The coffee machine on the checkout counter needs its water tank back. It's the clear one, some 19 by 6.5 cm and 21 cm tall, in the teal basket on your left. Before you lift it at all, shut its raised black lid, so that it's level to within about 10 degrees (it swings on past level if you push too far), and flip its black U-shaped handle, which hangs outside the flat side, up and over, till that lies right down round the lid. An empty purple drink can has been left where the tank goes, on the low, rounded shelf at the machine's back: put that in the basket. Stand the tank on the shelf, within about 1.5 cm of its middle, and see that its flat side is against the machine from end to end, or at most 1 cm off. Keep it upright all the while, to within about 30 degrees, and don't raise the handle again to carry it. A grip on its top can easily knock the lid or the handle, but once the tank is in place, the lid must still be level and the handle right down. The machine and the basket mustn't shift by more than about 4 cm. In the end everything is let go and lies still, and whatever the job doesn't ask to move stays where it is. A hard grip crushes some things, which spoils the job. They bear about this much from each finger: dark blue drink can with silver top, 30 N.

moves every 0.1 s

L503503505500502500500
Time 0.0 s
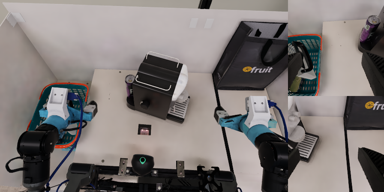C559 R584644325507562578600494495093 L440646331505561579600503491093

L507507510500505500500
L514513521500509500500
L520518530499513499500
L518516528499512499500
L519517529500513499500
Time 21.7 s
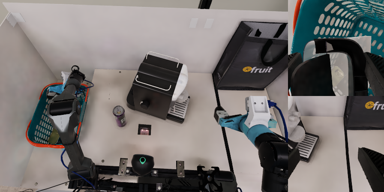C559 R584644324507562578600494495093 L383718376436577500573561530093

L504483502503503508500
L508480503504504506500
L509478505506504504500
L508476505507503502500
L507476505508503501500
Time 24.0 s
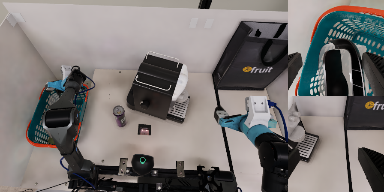C559 R584644324507562578600494495093 L388703379435574519575558532093

L507514494
L504518491
L499518490
L497513495503501500500
L497508499503501500500
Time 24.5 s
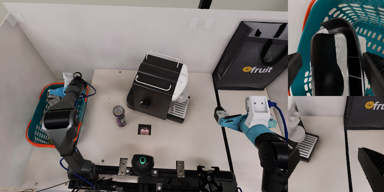C559 R584644324507562578600494495093 L389711372436575516575557532093

L496500501503501501500
L495494502502501502500
L495486503502501501500
L495481503503501500500
L493477502505501495500
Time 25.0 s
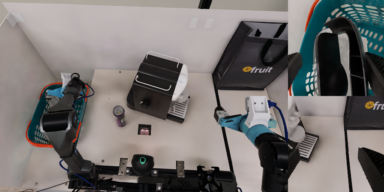C559 R584644324507562578600494495093 L387709371437575518576556532093

L492476501507500490500
L491480501510500485500
L491484502511501482500
L492489503512501481500
L492492503512502481500
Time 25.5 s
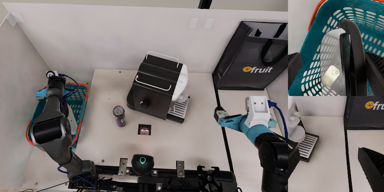C559 R584644324507562578600494495093 L383703369456586525586533539093

L492494503513502481500
L492495504513502480500
L492495505513502480500
L491495505513502481500
L492498504512501481500
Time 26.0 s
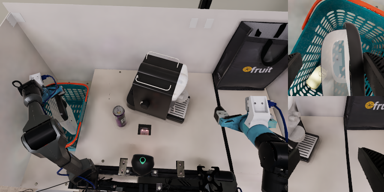C559 R584644324507562578600494495093 L379702367482591538591500542093

L492501503512501480500
L490503502511501482500
L488503502510501484500
L487504501508501489500
L487504500505501494500
